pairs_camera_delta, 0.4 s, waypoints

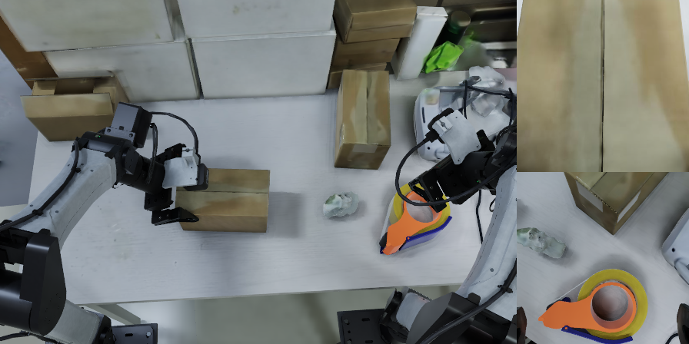R 304 -3 848, -31 -1 95, 80 -54 25, 98. L -126 41 954, 64 31 71, 1 91 -41, 98. Camera 990, 0 -40 -92

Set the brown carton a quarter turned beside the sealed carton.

R: position x=+0 y=+0 z=+0 rotation rx=+0.0 ry=+0.0 rz=-0.1 grip=+1 | L: position x=+1 y=+1 z=+7 rotation rx=+0.0 ry=+1.1 rz=+1.8 grip=-16
